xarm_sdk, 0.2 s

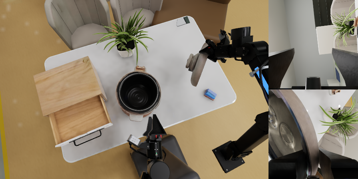R 501 -316 378, 56 30 -77, 56 56 62, 16. L 298 61 453, 93 -36 -1, 4 12 -99, 70. Camera 271 151 1064, 26 -11 -96, -39 -92 0
right.set_servo_cartesian([500.6, -316.3, 377.6, 141.5, 8.0, 128.6])
right.set_gripper_position(164)
left.set_servo_cartesian([297.9, 60.5, 452.7, -90.5, 7.1, -111.4])
left.set_gripper_position(715)

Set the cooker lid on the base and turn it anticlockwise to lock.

right.set_servo_cartesian([482.1, -256.3, 430.7, 134.7, 8.2, 135.6])
right.set_gripper_position(0)
left.set_servo_cartesian([297.9, 60.5, 452.9, -90.5, 6.9, -111.4])
left.set_gripper_position(725)
